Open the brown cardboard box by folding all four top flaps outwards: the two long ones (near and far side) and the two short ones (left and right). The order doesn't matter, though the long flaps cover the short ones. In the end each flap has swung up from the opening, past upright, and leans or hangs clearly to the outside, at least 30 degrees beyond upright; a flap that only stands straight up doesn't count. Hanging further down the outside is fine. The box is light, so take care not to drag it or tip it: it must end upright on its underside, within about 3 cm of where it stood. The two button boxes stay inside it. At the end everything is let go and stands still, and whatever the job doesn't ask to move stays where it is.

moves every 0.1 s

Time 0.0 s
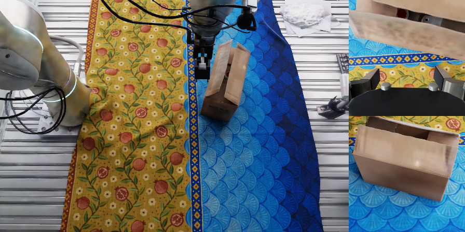C568 R523668364506600506506494600083e419510337

R506486499500496502460
R512472497500493505460
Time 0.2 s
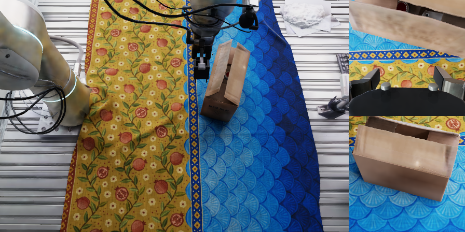C568 R521666363501600505502495600076e420510337

R531461496500492501460
R542458496499490498460
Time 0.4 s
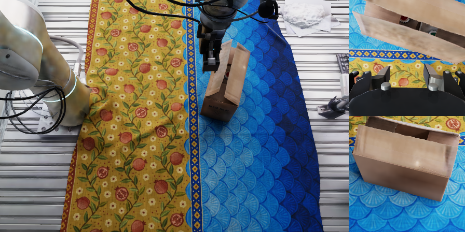C568 R527659362500600505494495600048e421510337

R543467494498489498460
R544475494498488499460
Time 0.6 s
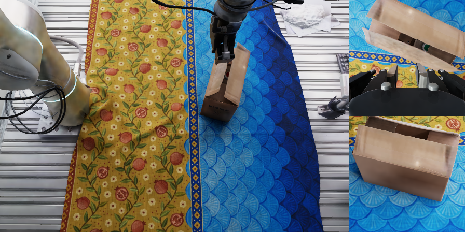C568 R534653360500600503485497599022e424511337

R541489494499488499472
R538498495499489499486
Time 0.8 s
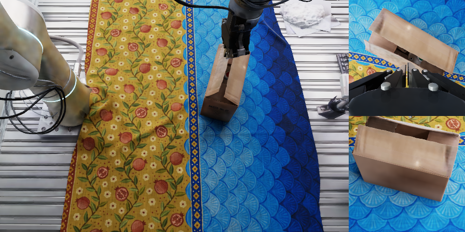C568 R541652359500600502476498597002e430511338

R527508495498491500500
R521514497498492501500
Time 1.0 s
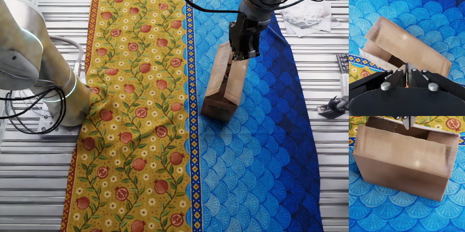C568 R546653358500600500470500595001e435512338

R511511499499496501500
R505504500
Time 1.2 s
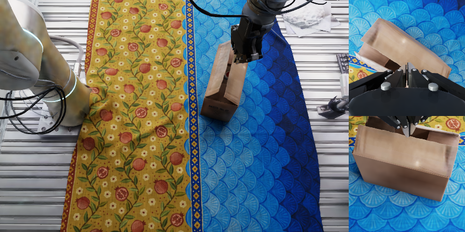C568 R548656358499600500468500595001e438513338

R502499500
R502499500
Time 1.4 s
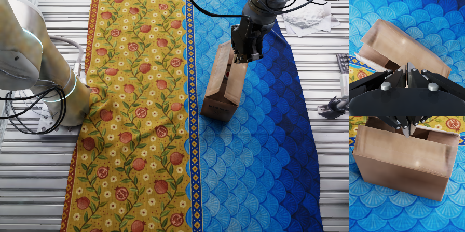C568 R548655358499600500468500595001e438513338

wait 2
R500509499
R498518499
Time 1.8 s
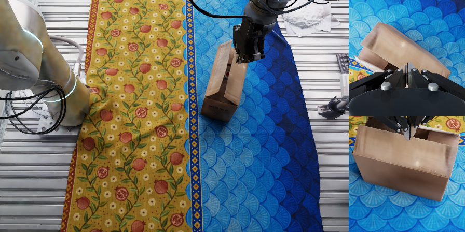C568 R549656358501600500468500595001e439513338

R490524498
R485524498
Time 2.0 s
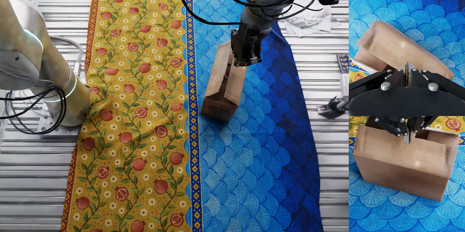C568 R548661358501600500468500595001e440513339

R482516500
R478509503
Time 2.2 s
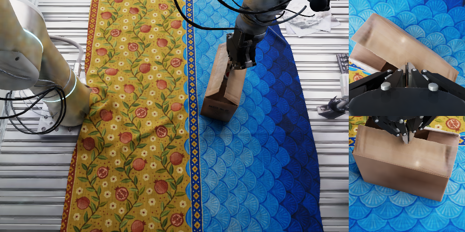C568 R545663357500600500468500595001e439513339

R474502507
R470498510
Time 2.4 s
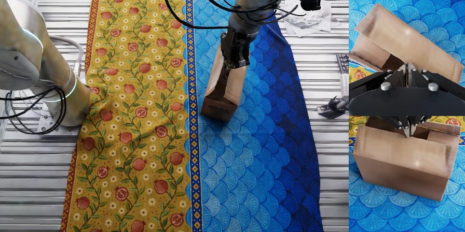C568 R541663359500600500469500595001e436512338

R467498510500495500500
R467499510500491500500
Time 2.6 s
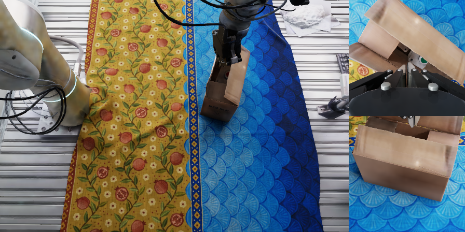C568 R535662360500600500465500594001e431511338

R468505509500490500500
R469511509500490501500
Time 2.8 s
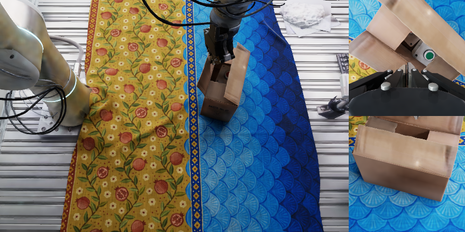C568 R530663362501600500458500591001e427511338

R472518506500491501500
R477521505500491501500
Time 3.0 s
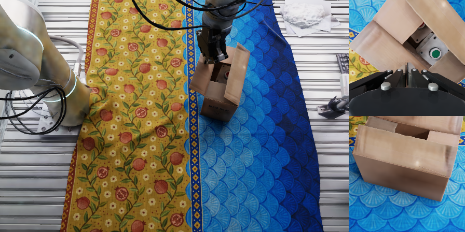C568 R526666363501600501452500588001e425511337

R498510498499490501500
R519498492499490501500
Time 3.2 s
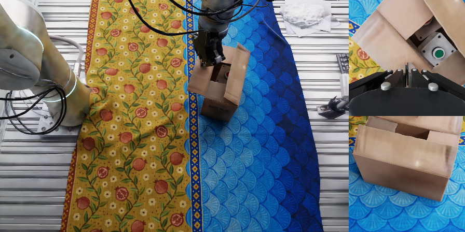C568 R526668363500600500445500584001e427511338

R538497490500492500500
R547503487501493499500
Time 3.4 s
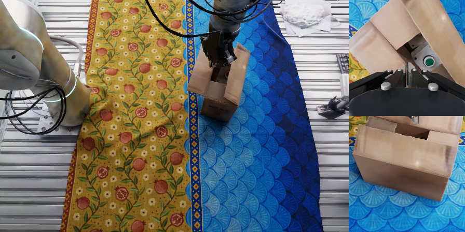C568 R534667361500600500439500579001e432512338

R538501488501493500500
R529494490500493501500
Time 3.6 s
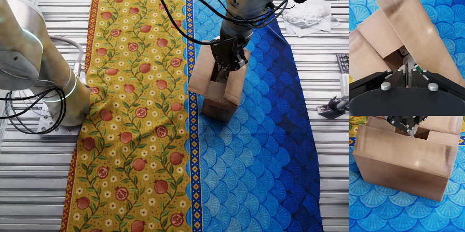C568 R540668359499600500435499576001e438513338

R529486492500488500500
R531483493500484499500
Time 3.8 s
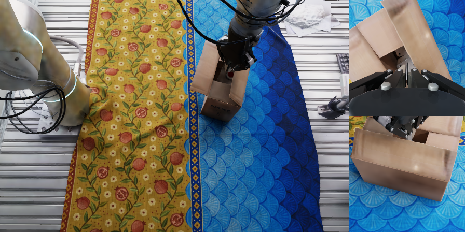C568 R544665357499600500426499568001e440514338

R534487491500483499500
R536492491501483499500
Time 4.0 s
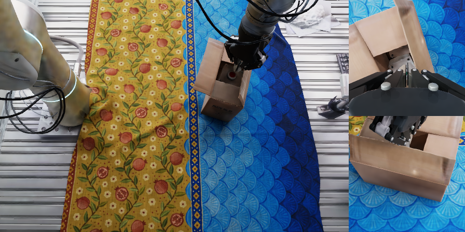C568 R551663356499600500418500557001e443514338

R535501490501483499500
R534507489500483500500
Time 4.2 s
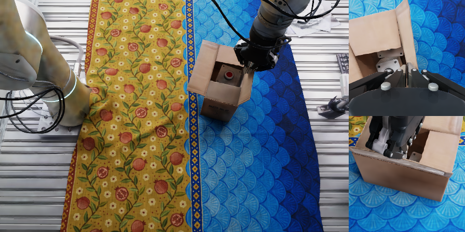C568 R557663354500600500410500545001e448516338

R526516491500483500500
R521521493500483500500
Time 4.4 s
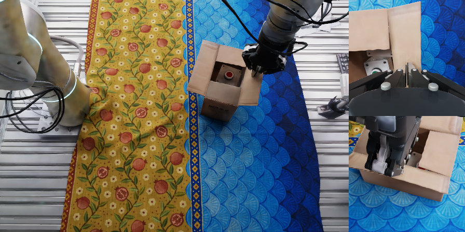C568 R563666352500600500405501532001e453518338

R497510500495491502500
R477496508489499504500
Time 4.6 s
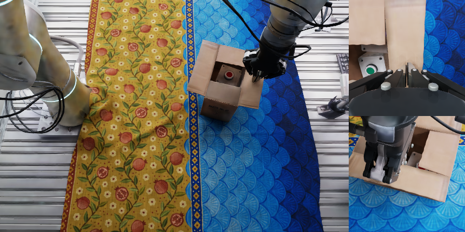C568 R561668351498600494405500530001e454519338

R465487518485498505500
R461487520483497505500
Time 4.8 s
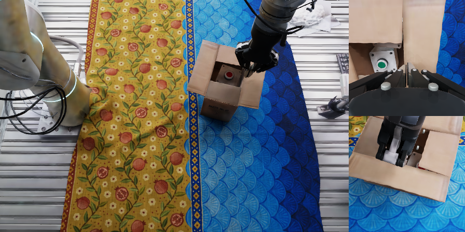C568 R554665353495598482405501530001e452518341

R467494518486497505500
R475499515490497504500
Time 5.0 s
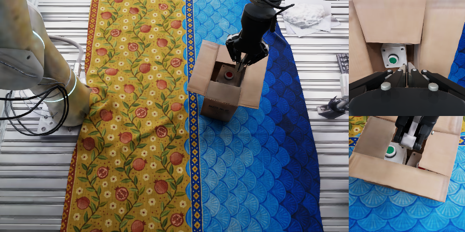C568 R548663357493596473404501528001e452517344

R487501507495499502500
R495502503
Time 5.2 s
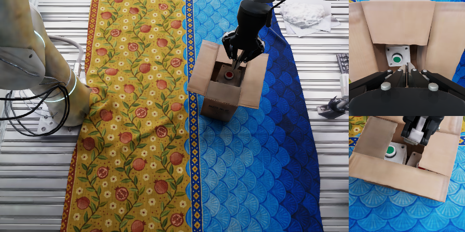C568 R547663358492595471404500528001e452517345

R497502500
R498502499
R498502499
R498501499
R498501499
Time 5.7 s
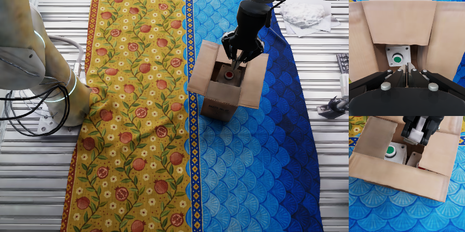C568 R546664358492595471404500528001e452517345

hold
hold
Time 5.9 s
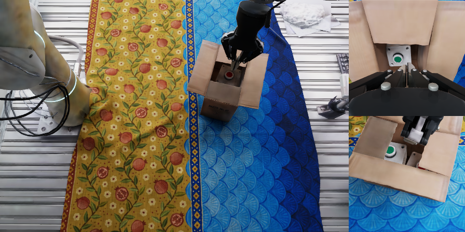C568 R546664358492595470404500528001e452518345

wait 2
R497505501494500502500
R494510502488500504500
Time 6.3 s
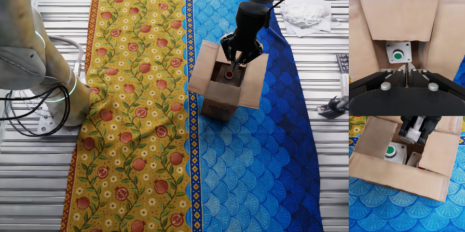C568 R545664356490593465404500529001e454519347

R494519505485499505500
R496524502483499505500
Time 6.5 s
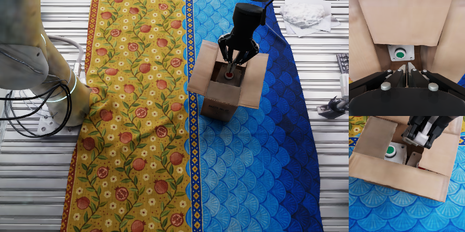C568 R544668357487588454404501528001e461522352

R496528493482499506500
R496529486482499507500
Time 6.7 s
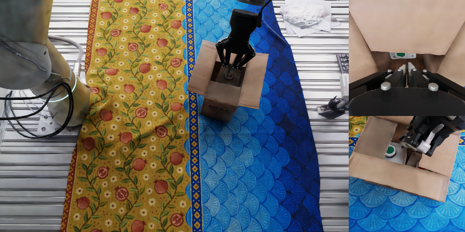C568 R542673355484580443404500528001e468527358

R495525480490500504500
R495522477497500501500
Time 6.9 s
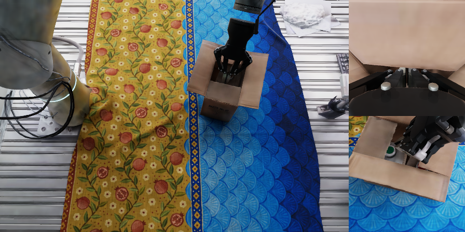C568 R542678352483577439404500527001e472530361

R496500478
R494484484
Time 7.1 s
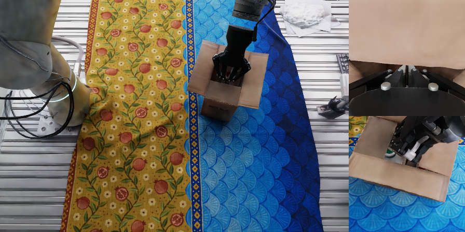C568 R540678347482576438404499527001e471529359

R498473490507501497500
R499470490514501495500
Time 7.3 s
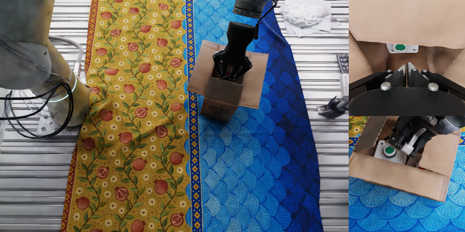C568 R540673347483581443404499527001e465525355

R495467478518502494500
R492469473520501493500
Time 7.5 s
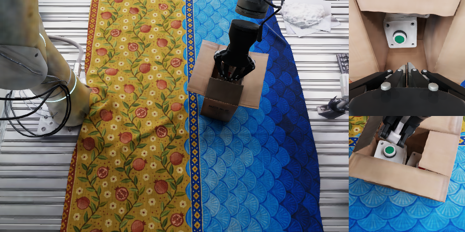C568 R540668344487589456404498526001e455519347

R489476466519502493500
R486483463517502493500
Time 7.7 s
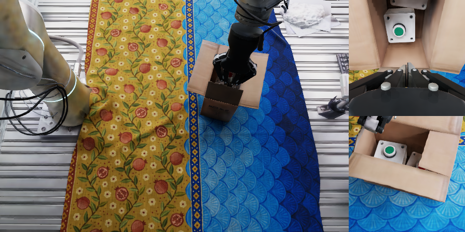C568 R539664338491595469403499526001e443514340

R485497463517502494500
R485506464517503495500
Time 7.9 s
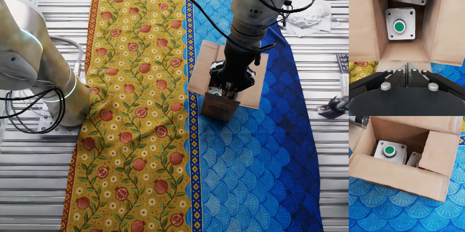C568 R537664333495598482403500525001e435512337

R487516467517504495500
R490521472517503495500
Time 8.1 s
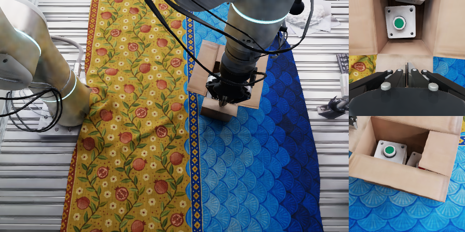C568 R536667328499600495403500525001e431512335

R495507494517503495500
R501490513518503495500
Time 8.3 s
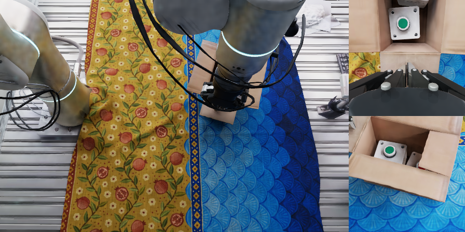C568 R533669329501600508404498527001e430511334

R514483531518501494500
R521485538517502493500
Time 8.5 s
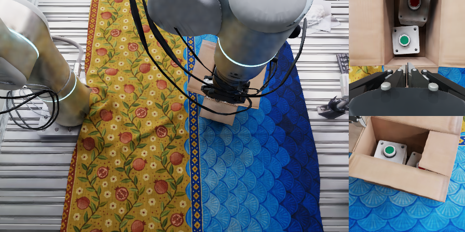C568 R536666336505598521404499527001e428511334

R521495542517501493500
R518504542518500494500
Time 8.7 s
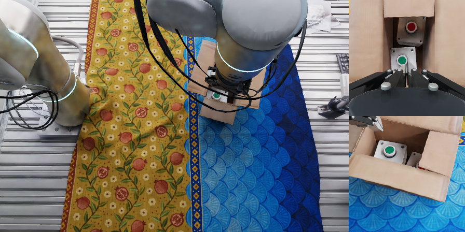C568 R539666345510594534404500527001e430512333

R515514540518501495500
R515519536518501495500
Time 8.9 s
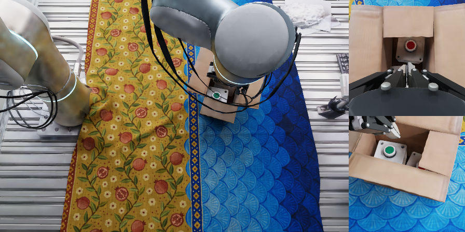C568 R542669354513588546404501527001e435513331

R511524531518501495500
R511526526518501496500
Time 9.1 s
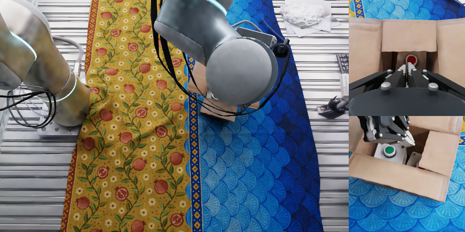C568 R543673360517580557404501526001e441515329

R510524523511501499500
R511520522503502501500
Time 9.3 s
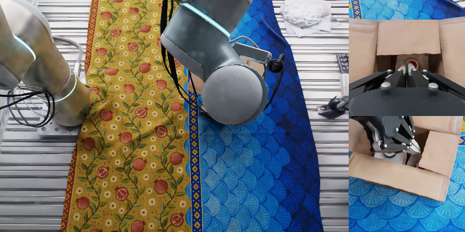C568 R545678363518577561404499529001e447517326

R508499521
R503483517
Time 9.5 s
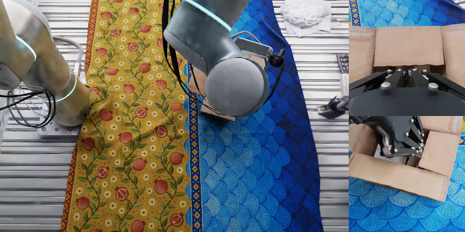C568 R546678368517577562404498528001e448517327

R505472510493499500500
R507468511487499502500
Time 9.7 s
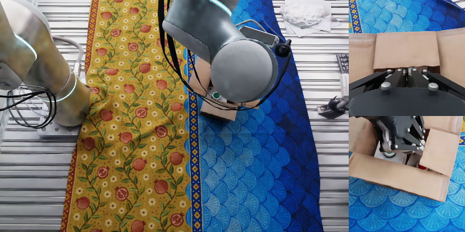C568 R547673368516581556405498530001e444516330

R507466525483497503500
R507470528480498504500
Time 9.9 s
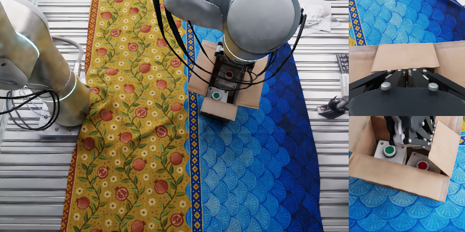C568 R548667371512589544405498531001e440514334

R508477535481497503500
R508484538482496504500
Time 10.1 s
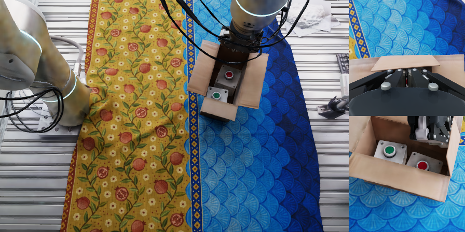C568 R549664377509595531405499530001e439513337

R509497535482497505500
R513505535483497504500
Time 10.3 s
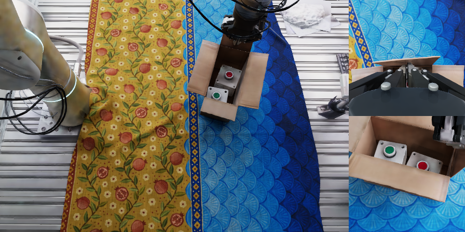C568 R551663383505598518404500529001e442514341

R509513529483498505500
R507516523483498505500
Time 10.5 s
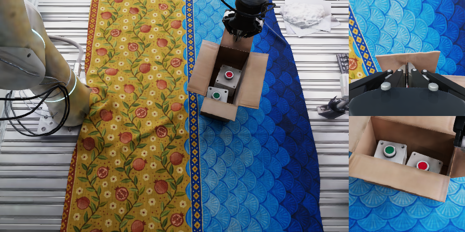C568 R551667387501600505404500529001e449516345

R507510514490498503500
R506503509
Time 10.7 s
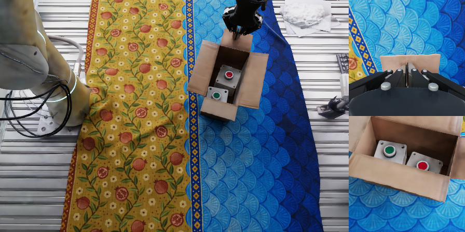C568 R552669390499600500404499527001e453518348

R506498499
R504498498
